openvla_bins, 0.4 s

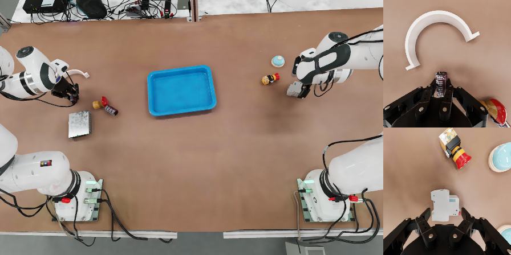R 544 -186 1138, 6 39 92, 33 -88 35, 88. L -619 -158 1201, 6 38 92, 97 -25 4, 33. Camera 1029, -6 -38 -92

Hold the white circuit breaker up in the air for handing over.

128 128 128 128 128 127 255 128 128 128 128 128 128 0
